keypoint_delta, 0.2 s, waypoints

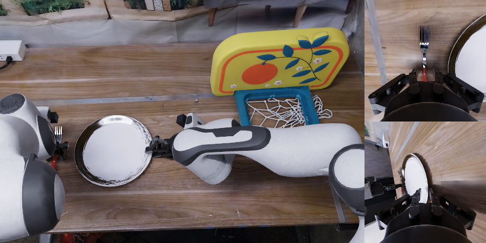R -95 1010 453, -75 65 10, 64 76 -9, 26. L -422 1023 440, 0 100 0, 100 0 5, 43. Camera 1042, 0 87 49, 100 0 0

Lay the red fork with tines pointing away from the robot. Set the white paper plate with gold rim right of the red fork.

R499497500502503497496496498 L500500500496501499505501500
